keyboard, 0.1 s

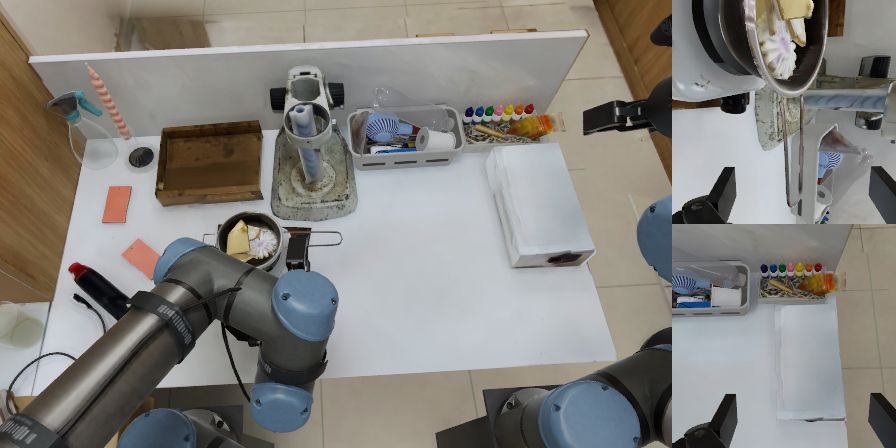R 387 554 423, -4 89 44, 100 2 5, 87. L -62 784 322, 3 53 85, -4 -85 53, 88. Camera 954, -1 90 44, 100 1 0

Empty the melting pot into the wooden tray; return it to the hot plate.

L> f1 x4
